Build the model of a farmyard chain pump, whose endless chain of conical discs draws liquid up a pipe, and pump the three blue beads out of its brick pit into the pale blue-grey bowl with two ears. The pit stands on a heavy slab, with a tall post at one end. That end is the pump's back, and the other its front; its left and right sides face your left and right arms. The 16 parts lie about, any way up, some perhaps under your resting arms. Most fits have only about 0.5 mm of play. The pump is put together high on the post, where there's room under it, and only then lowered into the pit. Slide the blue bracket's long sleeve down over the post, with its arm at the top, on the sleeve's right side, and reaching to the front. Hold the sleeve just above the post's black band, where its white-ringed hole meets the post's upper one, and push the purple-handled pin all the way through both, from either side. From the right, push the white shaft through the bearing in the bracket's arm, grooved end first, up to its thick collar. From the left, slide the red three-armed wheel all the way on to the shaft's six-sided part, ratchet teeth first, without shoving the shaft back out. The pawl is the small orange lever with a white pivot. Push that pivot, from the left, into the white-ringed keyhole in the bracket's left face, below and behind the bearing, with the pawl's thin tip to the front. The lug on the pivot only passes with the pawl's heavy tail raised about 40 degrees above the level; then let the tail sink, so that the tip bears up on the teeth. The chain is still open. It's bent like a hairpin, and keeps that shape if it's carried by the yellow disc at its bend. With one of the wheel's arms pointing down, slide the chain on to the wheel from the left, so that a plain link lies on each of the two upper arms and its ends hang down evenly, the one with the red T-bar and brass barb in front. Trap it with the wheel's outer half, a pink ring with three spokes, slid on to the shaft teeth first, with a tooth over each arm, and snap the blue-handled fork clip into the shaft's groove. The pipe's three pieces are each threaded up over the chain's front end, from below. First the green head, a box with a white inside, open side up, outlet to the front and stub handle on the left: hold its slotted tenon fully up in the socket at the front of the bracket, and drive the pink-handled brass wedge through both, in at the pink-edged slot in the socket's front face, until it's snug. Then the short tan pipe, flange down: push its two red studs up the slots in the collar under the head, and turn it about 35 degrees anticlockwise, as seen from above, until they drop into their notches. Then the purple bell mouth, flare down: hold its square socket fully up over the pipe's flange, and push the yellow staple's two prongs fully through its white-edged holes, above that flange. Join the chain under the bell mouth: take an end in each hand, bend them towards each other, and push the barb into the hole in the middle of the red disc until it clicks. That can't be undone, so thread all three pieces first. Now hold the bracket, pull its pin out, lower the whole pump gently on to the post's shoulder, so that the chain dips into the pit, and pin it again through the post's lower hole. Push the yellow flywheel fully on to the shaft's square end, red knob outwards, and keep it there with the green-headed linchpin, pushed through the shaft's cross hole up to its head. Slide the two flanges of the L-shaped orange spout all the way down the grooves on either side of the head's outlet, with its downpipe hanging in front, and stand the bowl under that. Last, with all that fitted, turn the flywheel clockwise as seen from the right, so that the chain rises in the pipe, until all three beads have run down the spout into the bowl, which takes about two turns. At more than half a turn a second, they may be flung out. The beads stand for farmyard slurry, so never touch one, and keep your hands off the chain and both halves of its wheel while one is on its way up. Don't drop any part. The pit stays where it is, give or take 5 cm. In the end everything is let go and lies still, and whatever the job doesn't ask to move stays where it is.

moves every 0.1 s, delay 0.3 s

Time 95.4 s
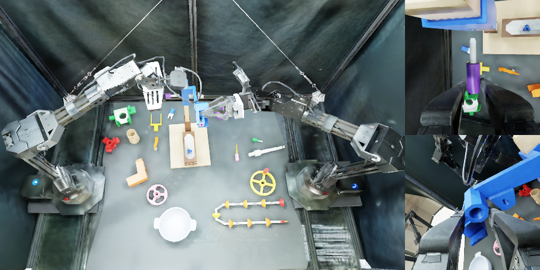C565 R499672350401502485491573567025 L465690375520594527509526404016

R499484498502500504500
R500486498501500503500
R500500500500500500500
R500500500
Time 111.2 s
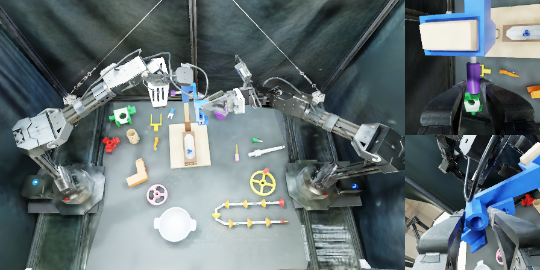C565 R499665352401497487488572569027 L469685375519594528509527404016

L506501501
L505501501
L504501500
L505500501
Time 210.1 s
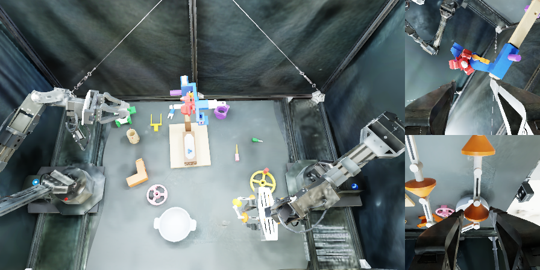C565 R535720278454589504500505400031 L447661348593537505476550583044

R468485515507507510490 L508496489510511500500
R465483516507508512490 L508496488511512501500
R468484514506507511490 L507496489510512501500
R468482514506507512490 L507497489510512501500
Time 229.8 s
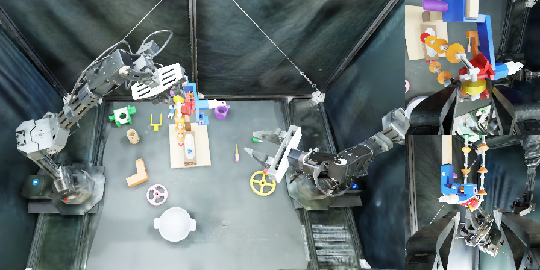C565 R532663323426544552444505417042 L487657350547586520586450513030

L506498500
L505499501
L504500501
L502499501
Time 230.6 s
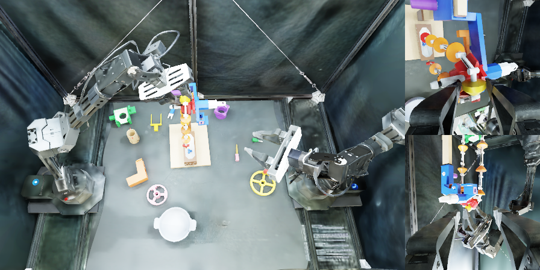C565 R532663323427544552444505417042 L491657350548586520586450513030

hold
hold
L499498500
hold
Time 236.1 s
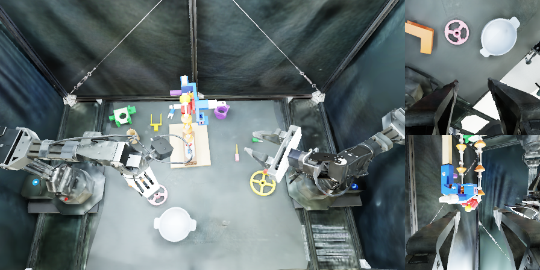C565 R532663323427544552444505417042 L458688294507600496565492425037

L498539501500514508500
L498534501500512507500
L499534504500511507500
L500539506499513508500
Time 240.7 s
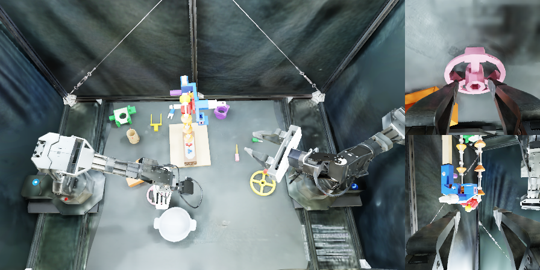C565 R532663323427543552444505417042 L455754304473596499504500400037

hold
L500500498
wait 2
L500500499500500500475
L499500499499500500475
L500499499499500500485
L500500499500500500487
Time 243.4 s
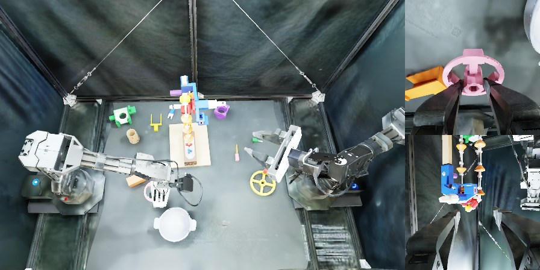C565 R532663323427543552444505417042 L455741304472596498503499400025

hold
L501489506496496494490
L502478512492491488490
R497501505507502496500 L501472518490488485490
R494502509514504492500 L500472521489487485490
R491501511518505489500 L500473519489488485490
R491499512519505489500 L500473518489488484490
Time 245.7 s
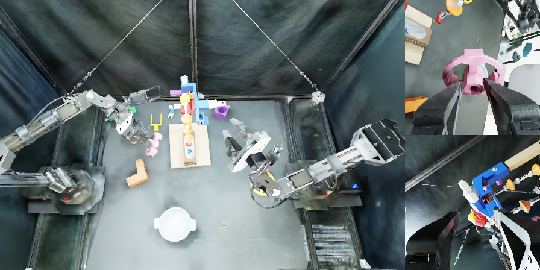C565 R518666338458503591458588478042 L458690330571561465526432432025

R493499512520505488500 L504472521487488483490
R493499511520505488500 L504472523486488483490
R493499511520505488500 L504472523487488483490
R494499510519505488500 L505475522488489484490
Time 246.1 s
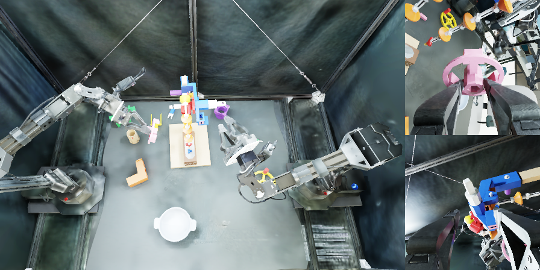C565 R515667342463486592470595502042 L459679336586541470519419444025

R497498507514504492500 L504484517491492489490
R498498507513504493500 L507489514493493492490
R497498506513504492500 L511493513494494493490
R497498506513503492500 L513494512494495494490
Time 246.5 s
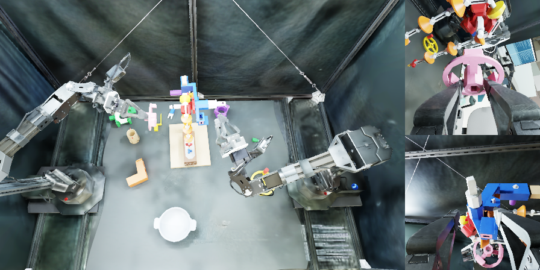C565 R512668346465471589483595525042 L460668341595520477509410456025

R499498505509503495500 L511499509495497496490
R502498503505502497500 L511503507496499499490
R503497501503501499500 L512506507497499500490
R503497500 L513506506
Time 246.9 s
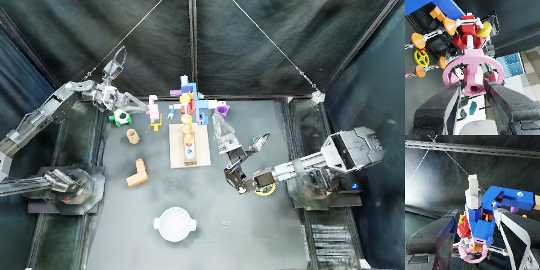C565 R510668348465462586491592537042 L462664344598511483504408460025

R503498500 L513504506
R503498500 L513504507
R503497500 L512504507
R502497500 L509504506
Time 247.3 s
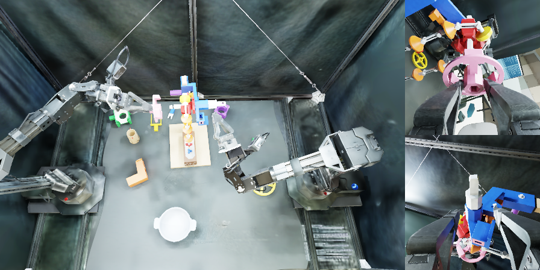C565 R509668348465459584493591541042 L465663345598510484503408462025

R502497500 L507504505
R502498500 L505504506
R502497500 L505505506
R501499501 L505504505
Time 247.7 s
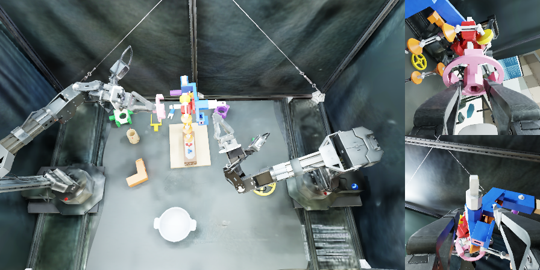C565 R509668348465459584494591542042 L467663345598510484503407462025

L505504505
L504503504
L503502503
hold
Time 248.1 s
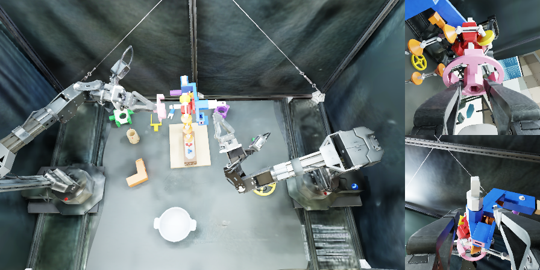C565 R510668348465459584493591542042 L467664345598510484503407463025

hold
hold
hold
R498497506
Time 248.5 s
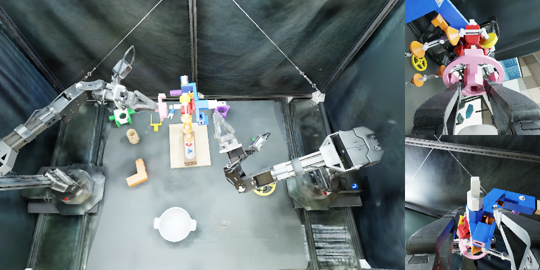C565 R510668348465459584493591542042 L468664347598510484503407464025

R496495511
R496493513
R495493511
R496492508
R495493507
R496492507
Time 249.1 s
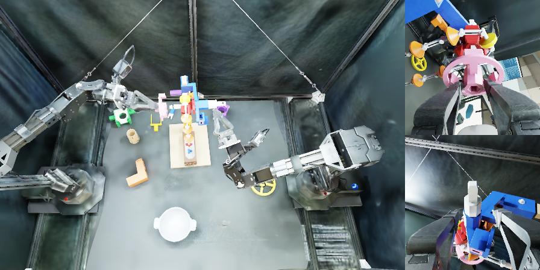C565 R509667352465459584494591542042 L468664347598510484503407463025

R496492507
R496493505
R497494503
R497494502
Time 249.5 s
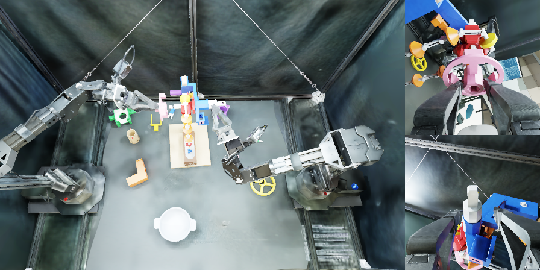C565 R508666355465459584494591542042 L468664347598510484503407463025

R498495501
R498495500
R498496499
R498495499
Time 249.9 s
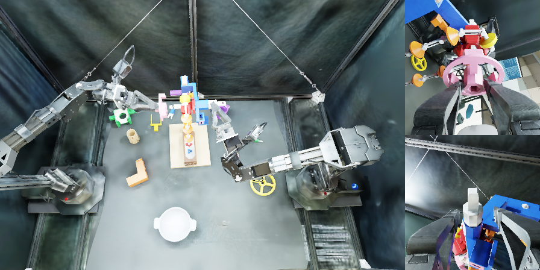C565 R507666356465459584494591542042 L468664347598510484503407463025

R499496499500500501495
R498496499500500501495
R499498500500500500490
R499499500500500500490
R500500500500500500490
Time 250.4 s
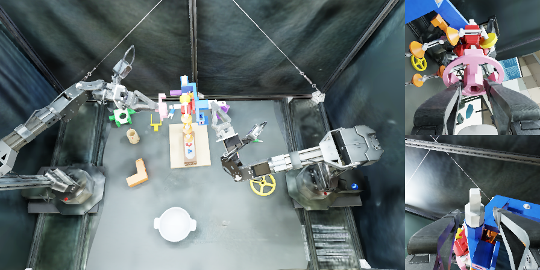C565 R507665356465459584494591542039 L468664347598510484503407463025

R500500499500500500490
R500500500500500500490
R500500500500500500490
R500500501500500500495
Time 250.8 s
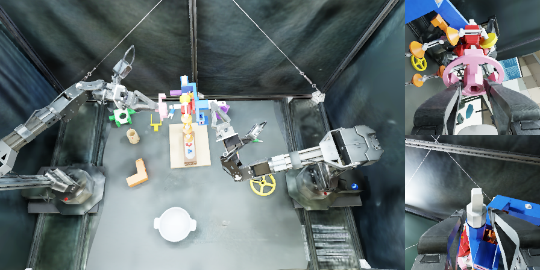C565 R507664356465459584494591542026 L468664347598510484503407463025

R500500500500500500495
R500500500500500500495
R500500500500500500505
hold
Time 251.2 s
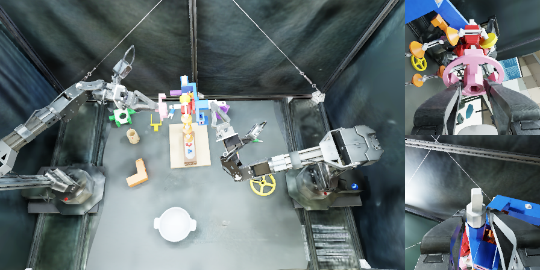C565 R507664356465459584494591542024 L468664347598510484503407463025

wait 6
L501500500
L503500499500501499490
L504500500
L505500499
L504499499
L502498499
L501498500
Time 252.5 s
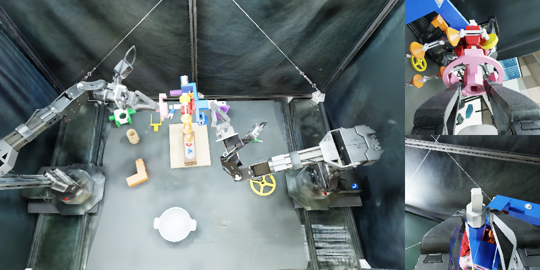C565 R507664356465459584494591542024 L469665347598509484503407464025

hold
L501498499
L501498499
hold
hold
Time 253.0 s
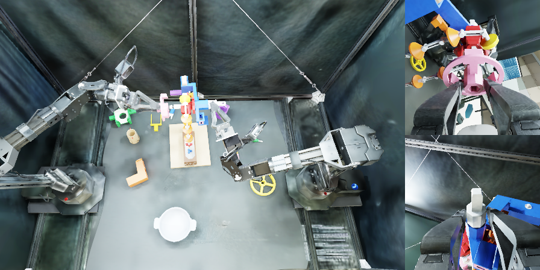C565 R507664356465459584494591542024 L469665347598509483502407464025

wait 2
L501500500
L502500500
L504500500
L504500500
L504500500
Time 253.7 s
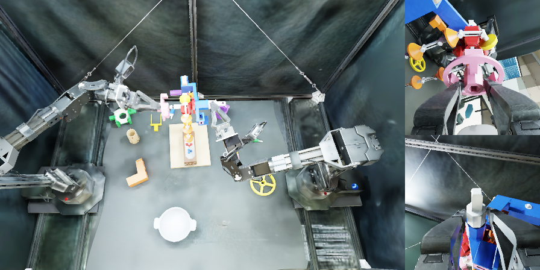C565 R507664356465459584494591542024 L470665346598509483502407463025

L503500501
L505500501
L507500500
L506500500
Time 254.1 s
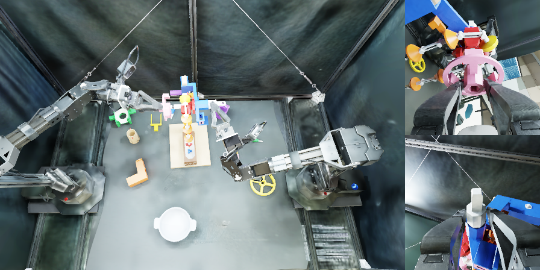C565 R507664356465459584494591542024 L471665347598509483502407463025

L507500500
L507499501
L507499501
L507500500
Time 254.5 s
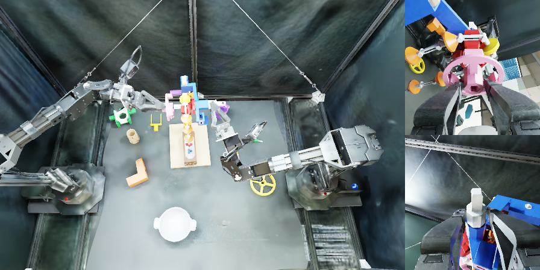C565 R507664356465459584494591542024 L473665347598509483502407463025

L507500500
L506501501
L506500501
L507500500
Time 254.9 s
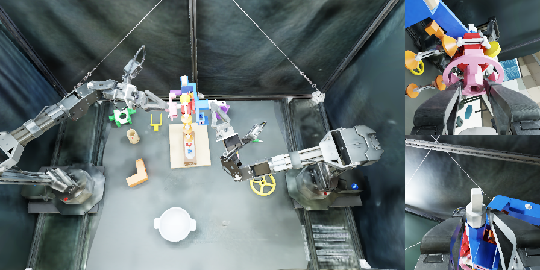C565 R507664356465459584494591542024 L476665347598509483502407464025

L507500501
L507500501
L507500501
L506500501
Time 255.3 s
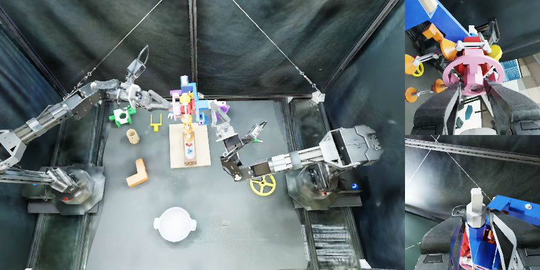C565 R507664356465459584494591542024 L478665347598509483502407464025

L505500500
L504500500
L503500500
L503500500
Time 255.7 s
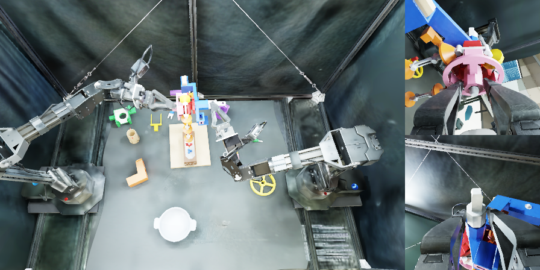C565 R507664356465459584494591542024 L481665347598509483502407464025

L502501501
hold
hold
hold
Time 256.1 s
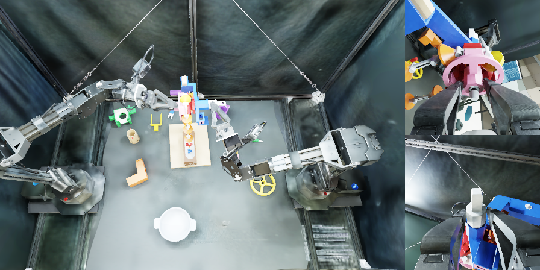C565 R507664356465459584494591542024 L482665348598509483502407464025

L500500500500500500514
L500500500500500500508
L499500500500500500505
hold
L491499501
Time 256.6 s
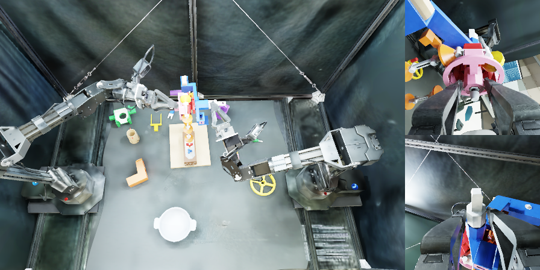C565 R507664356466459584494591542024 L482665348598509483502407464027

L484497502
L485498503
L483500504
L484500503
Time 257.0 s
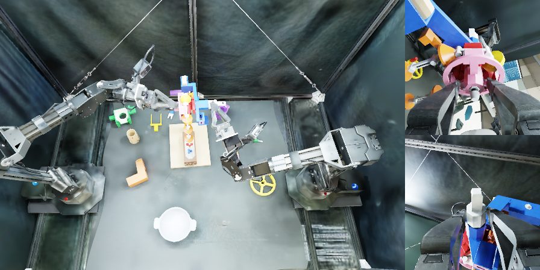C565 R507664356465459584494591542024 L482665347598509483502407464033

L483500503
L485500503
L487501502
L488502502
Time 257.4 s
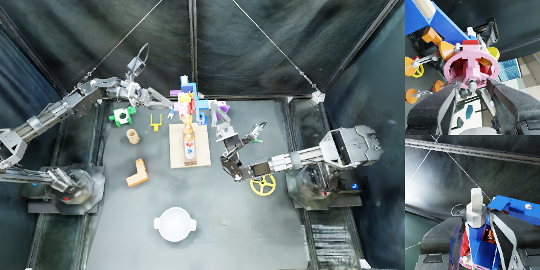C565 R507664356465459584494591542024 L477664348598508482501407463033

L487501502
L488501502
L491501501
L494502500
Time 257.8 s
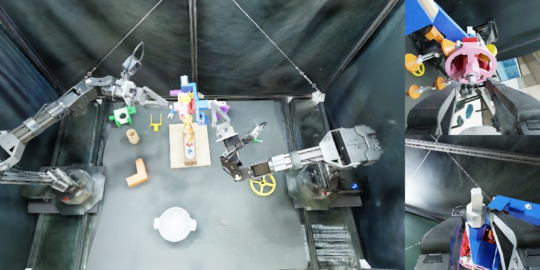C565 R507664356465459584494591542024 L474663349598508482501407462033

L495502500
L495502501
L495502501
L496502500
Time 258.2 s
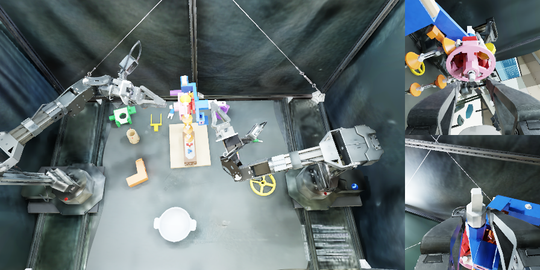C565 R507664356465459584494591542024 L472663349598508482501407462033

L497501501
hold
hold
hold
hold
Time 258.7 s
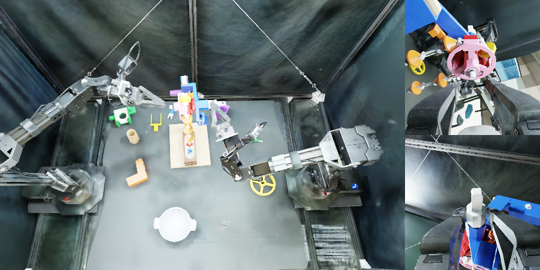C565 R507664356465459584494591542024 L471663349598508483502407463033

hold
L491511509501498507500
L483520516503496514500
L484517516504496513500
L485517518505496513500
L484520519506497516500
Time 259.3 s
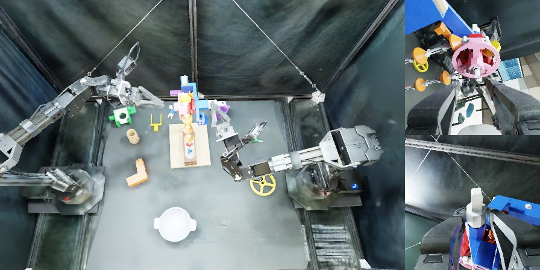C565 R507664356465459584494591542024 L470666350598514484507407464033

L487515516505497512500
L488519519505496513500
L489525522505496516500
L492520519504497513500
